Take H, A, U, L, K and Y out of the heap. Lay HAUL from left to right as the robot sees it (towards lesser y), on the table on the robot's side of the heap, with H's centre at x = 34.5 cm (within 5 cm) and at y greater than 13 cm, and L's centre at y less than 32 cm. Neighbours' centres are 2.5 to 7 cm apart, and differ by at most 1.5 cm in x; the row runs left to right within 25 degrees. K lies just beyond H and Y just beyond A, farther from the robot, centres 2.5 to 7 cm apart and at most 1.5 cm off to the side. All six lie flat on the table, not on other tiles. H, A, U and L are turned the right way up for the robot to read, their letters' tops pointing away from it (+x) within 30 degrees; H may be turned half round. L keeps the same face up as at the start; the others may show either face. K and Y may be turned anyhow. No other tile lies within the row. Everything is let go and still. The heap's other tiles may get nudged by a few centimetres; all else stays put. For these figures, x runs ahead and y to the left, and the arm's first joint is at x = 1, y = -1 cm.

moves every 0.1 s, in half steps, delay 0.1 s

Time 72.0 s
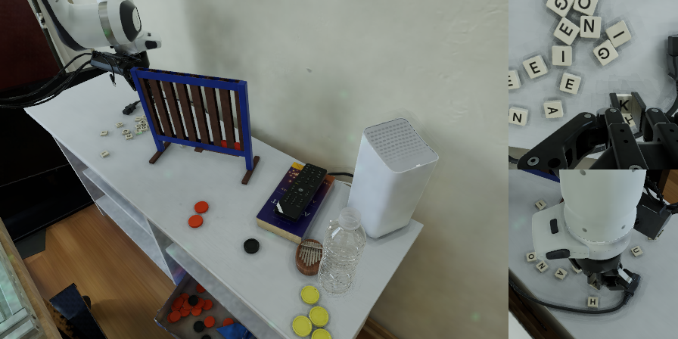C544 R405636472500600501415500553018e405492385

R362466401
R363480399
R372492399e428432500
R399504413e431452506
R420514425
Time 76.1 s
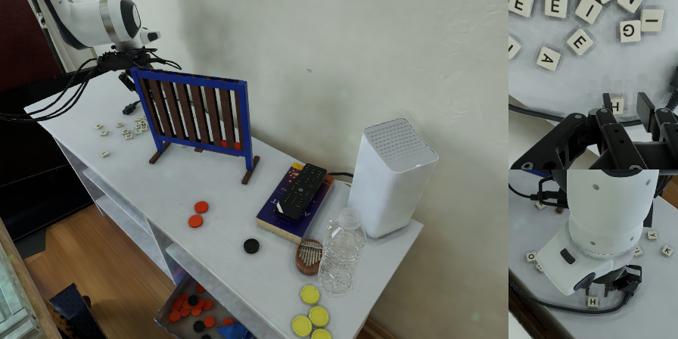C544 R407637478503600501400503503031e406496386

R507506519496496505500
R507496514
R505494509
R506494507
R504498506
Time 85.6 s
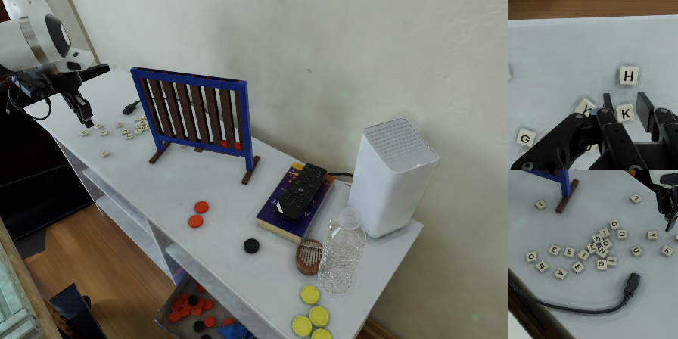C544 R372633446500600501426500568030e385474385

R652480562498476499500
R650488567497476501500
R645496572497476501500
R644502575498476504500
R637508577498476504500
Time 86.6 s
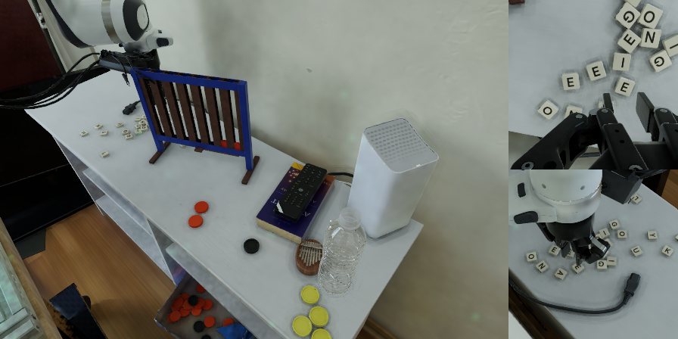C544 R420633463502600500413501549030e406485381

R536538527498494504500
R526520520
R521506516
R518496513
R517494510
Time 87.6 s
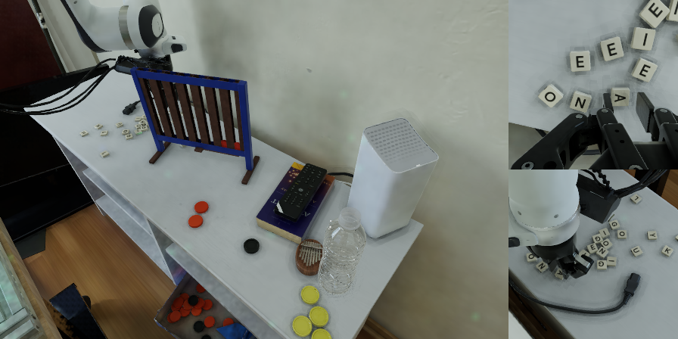C544 R425638467500600499411501546030e409494383

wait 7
R501502498
R503508499
R503510499
R503514499
R503514499
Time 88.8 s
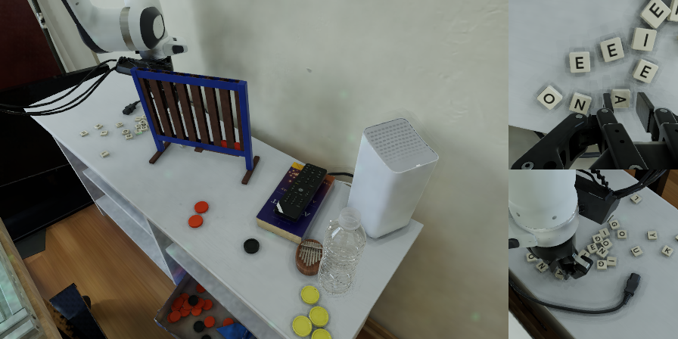C544 R425639467499600499411500546030e410495383

R503514499
R504512500
R504510502
R505508502
R505506502
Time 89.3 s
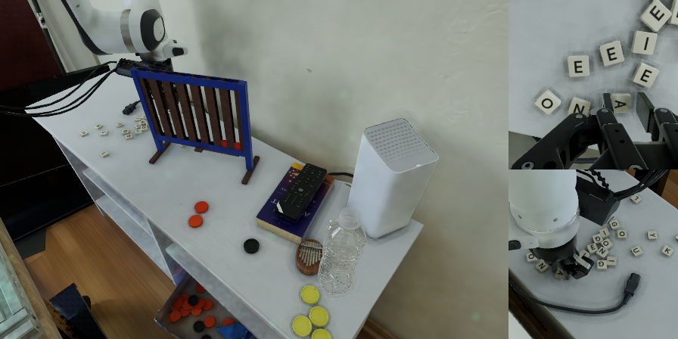C544 R424640467499600499411500546030e410495383

R505506502
R505506502
R505504502
R504504502
R504502502
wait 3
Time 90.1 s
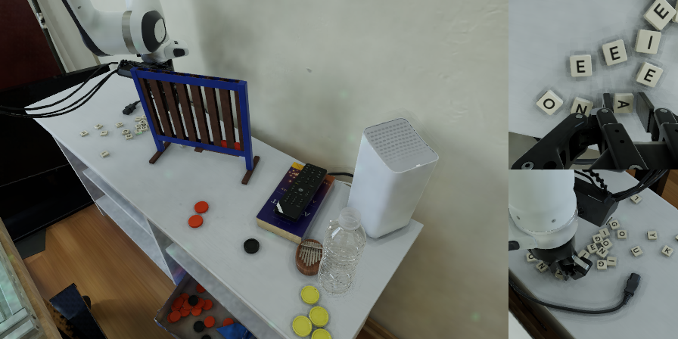C544 R425641467499600499411500546030e410496383

hold
hold
hold
hold
hold
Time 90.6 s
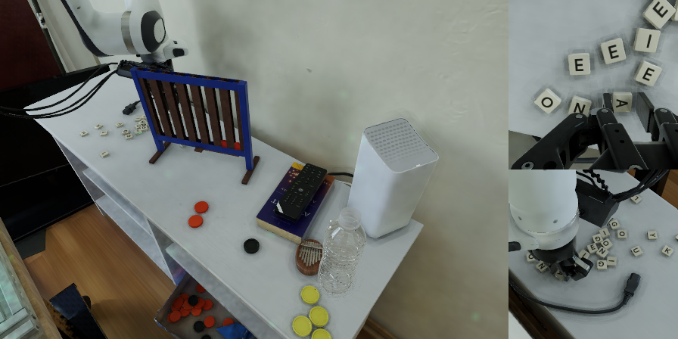C544 R425641467500600499411500546030e410496383

hold
R501498498501500498470
R501498498501500498470
R501498498500500500472
R499498497500500500483
R499478497500502500483
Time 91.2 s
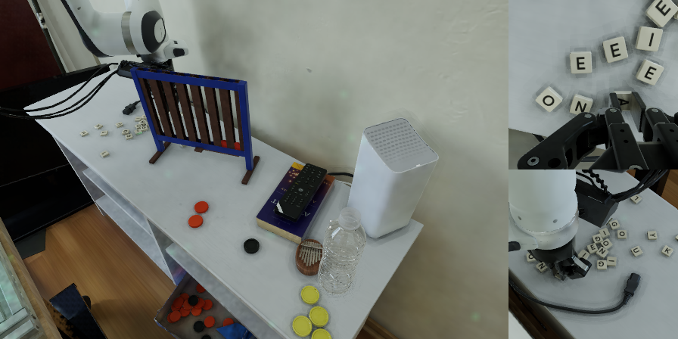C544 R425641467500600500411500545018e410495383

R499458497500502500483
R482444492500514500490
R463436485499528502490
R425440471497556501490
R394448457498578504490
R369460441498600504490
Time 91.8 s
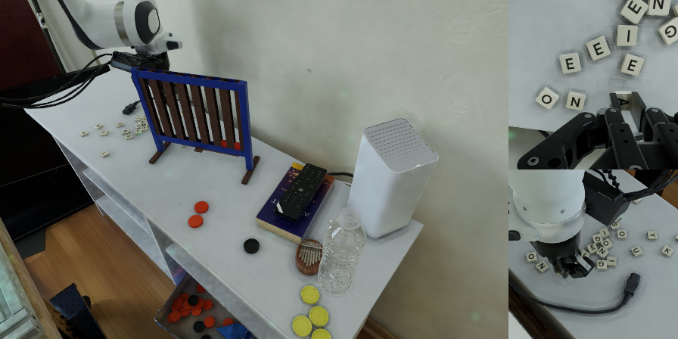C544 R421635468501600501420500559018e407490383

R360468426497614503490
R359474413497624503490
R365476405497628501490
R371476396497630501490
R376476390497630501490
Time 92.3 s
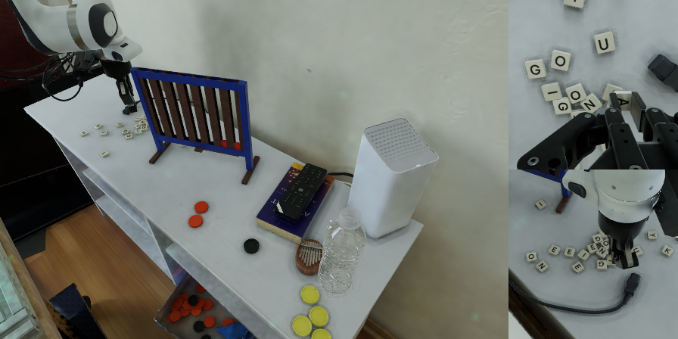C544 R396634459500600501480499598018e390479386

R388484388497626501490e385436488
R397492388497620501490e391448488
R414506398497602501490
R429518409497586501490
R453522429497562501490
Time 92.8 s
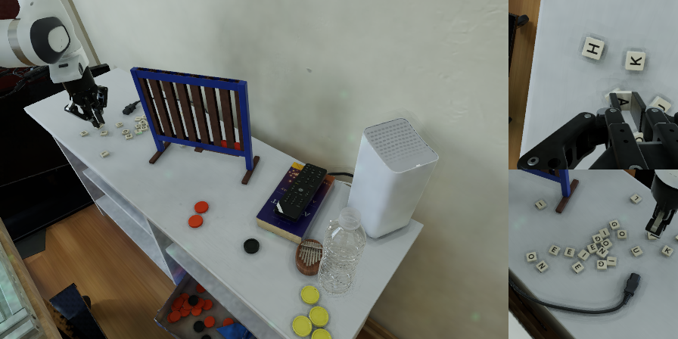C544 R374636441500600500556500583018e371472388

R474524447498544499490
R489524466500528500490
R494526480499516502490
R496524485499510502490
R496522489497506501490
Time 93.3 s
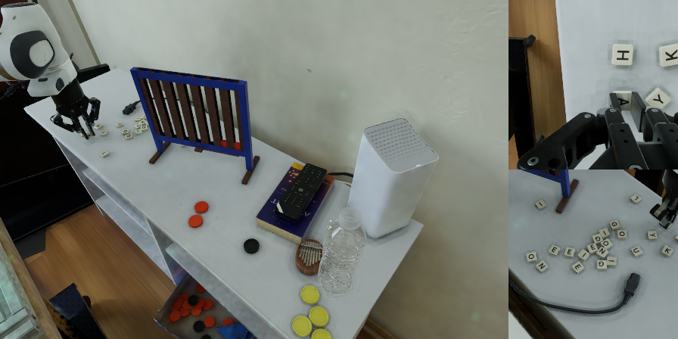C544 R371639435501600500569499572018e366473389

R495516491
R494512495
R493510497
R492508499
R492508499
R492508499
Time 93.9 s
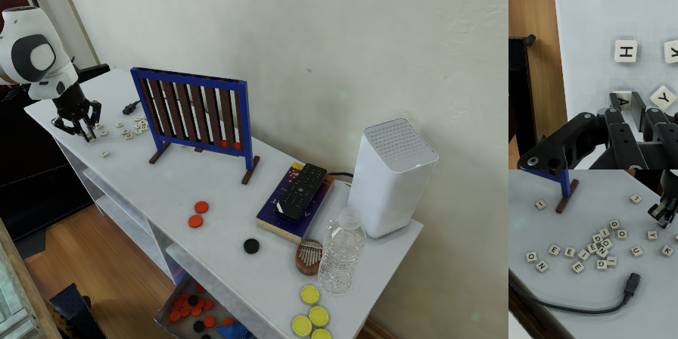C544 R371640435501600500570499571018e366474389

R492508499
R494506499
R494504499
R496502500
hold
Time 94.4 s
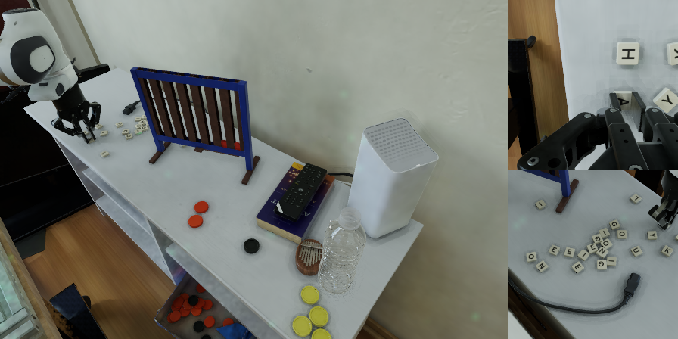C544 R371641435501600500571500570018e365475390

hold
hold
hold
hold
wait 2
R502496496499500502516
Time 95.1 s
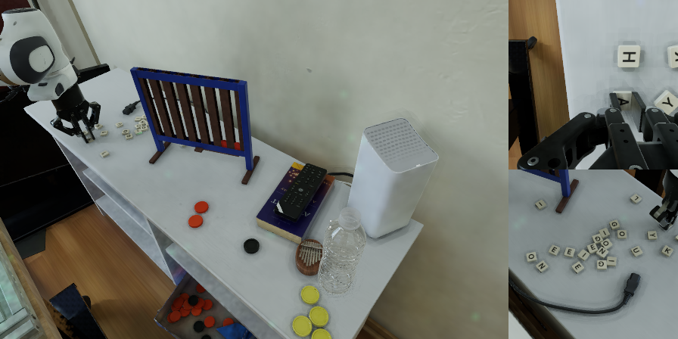C544 R370641435500600500571500570018e365475390

R502490496499500502516
R502474496499500502516
R503460499499500502508
R514446513500506500500
R527434528500512500500
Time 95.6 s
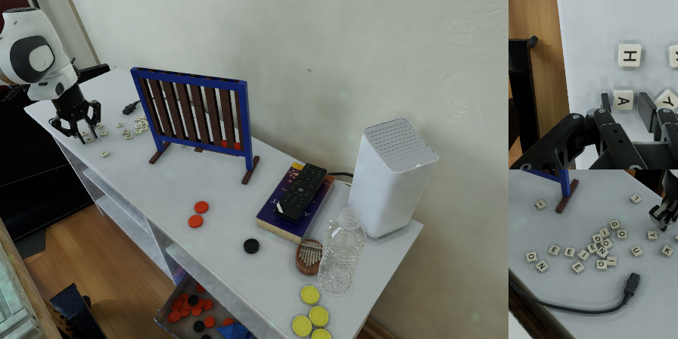C544 R370640435500600499571501570034e366475389

R554436555502524501500
R581444578500536500500
R588476581500538500500
R584508577501536498500
R562530556501528498500
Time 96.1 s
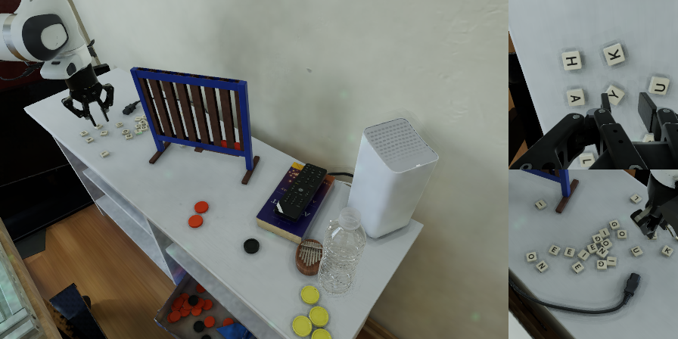C544 R380633446499600500581501559034e369472387

R541548540499522497500
R522542523499514497500
R513528515499510497500
R511512509499508497500
R509500509501506498500
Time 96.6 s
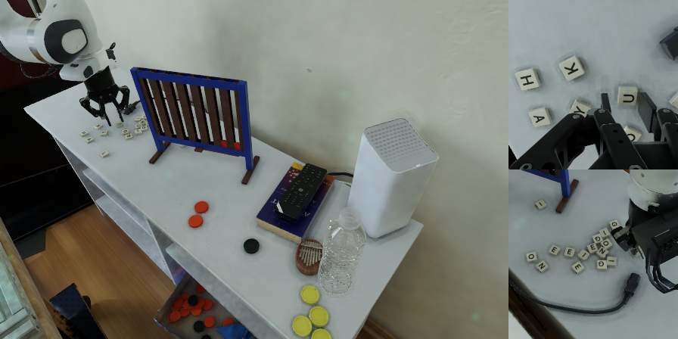C544 R386639452498600499586502551034e372478391

R508496506501506498500
R509494504
R508496501
R507496499
R505498498
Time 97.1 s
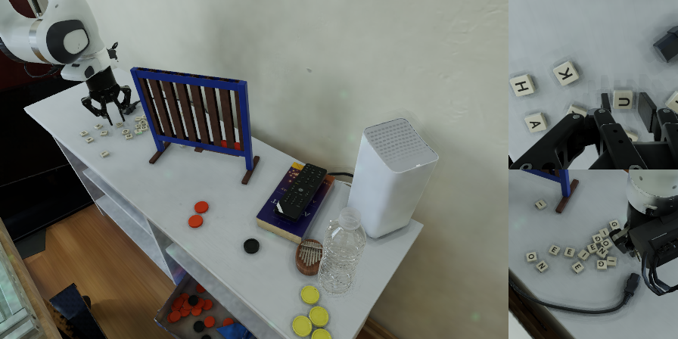C544 R386639453499600500587501549034e372479392

R502498496
hold
hold
hold
hold
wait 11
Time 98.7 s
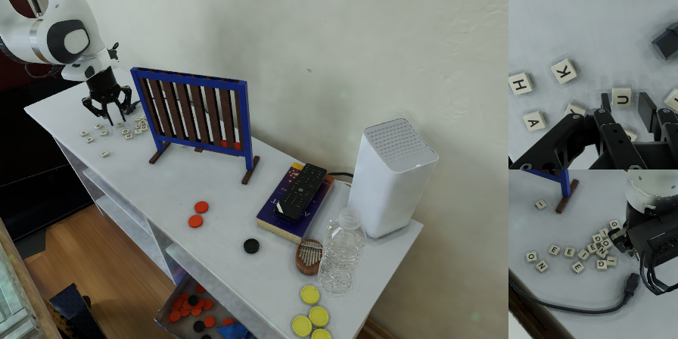C544 R387639452499600499587501549034e372479392

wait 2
R498502504
R499506506
R500510504
R500514504
R500516504
R501518503
R501518503
R501518503
R500516504
R500516504
R500516504
R501514507
R501510512
R501506513
R501502512
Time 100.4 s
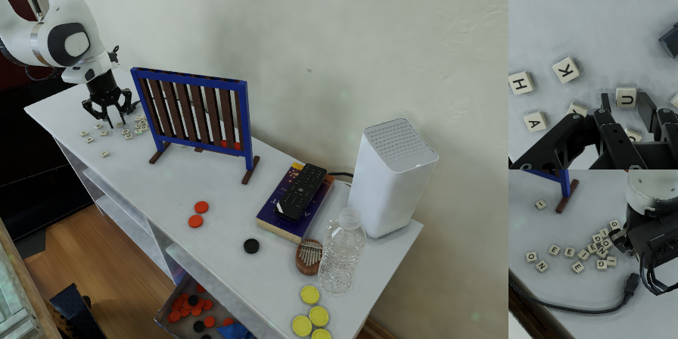C544 R387641452499600499587501549034e372480392

R499500506
hold
hold
hold
hold
R499498497500500500467
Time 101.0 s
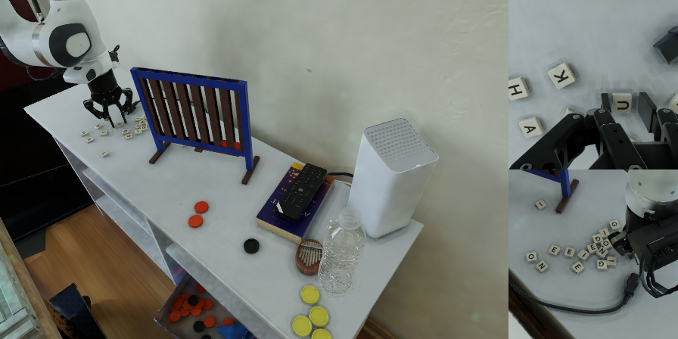C544 R387641453499600500587501549034e372481393

R499498497500500500467
R499498497500500500469
R499498497500500500479
R499478497500500500483
R499460497500500500483
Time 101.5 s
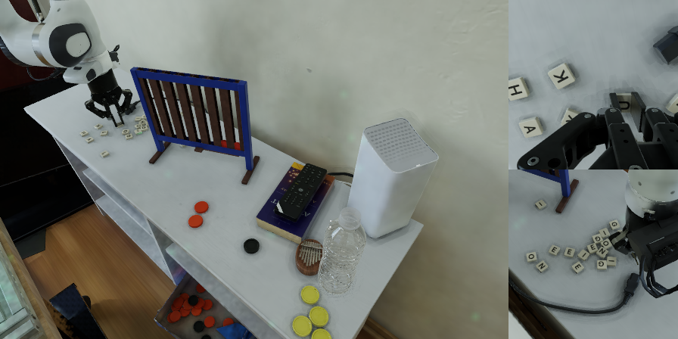C544 R387641453500600500587501549018e372481392

R496446494500486500483
R495434487498474499490
R493436473498446499490
R491442461496424500490
R491456452495402502490
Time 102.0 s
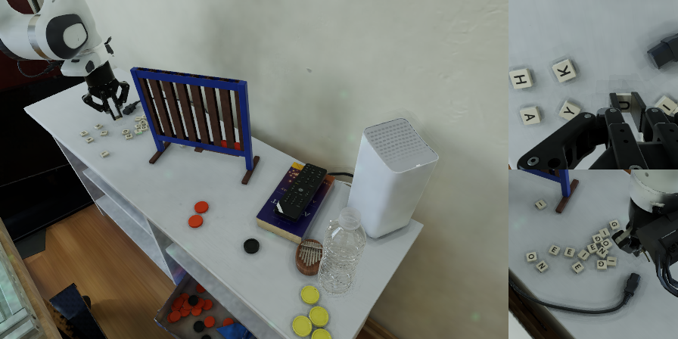C544 R386635454501600501579498562018e372477390

R491468448495388502490
R495476447497382503490
R497480448497378503490
R495480452499376502490
R494480454499376502490
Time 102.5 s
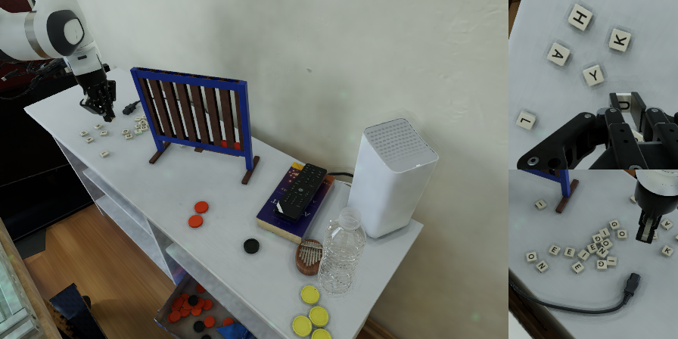C544 R384633447501600499512501599018e378472386

R494480456499374502490
R494480456499374502490
R495480456500374500490e526474472
R497480457500376500490e524476471
R497480457500374500490
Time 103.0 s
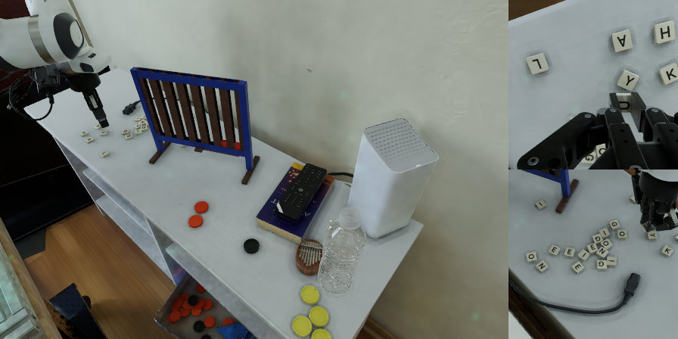C544 R382633440500600499437501578018e385471383

R496478459500374500490
R498478460500374500490
R501478459500376500490
R503480460500376500490
R503480460500376500490
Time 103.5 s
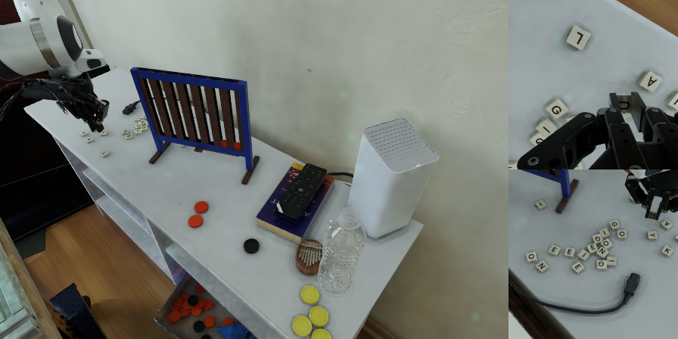C544 R379633434500600500400500509018e390470381

R504488462501380498490
R506496463501386498490
R505510469501402498490
R504522476501416498490e505514509
R503530484500440500490e501522518
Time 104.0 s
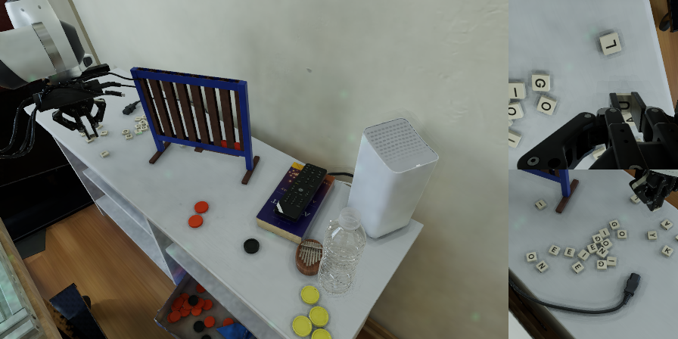C544 R378634427500600500417500445018e394471379

R504536491500456500490
R510534498501472498490
R512530508502482496490
R514524513502490496490
R513518515502492496490
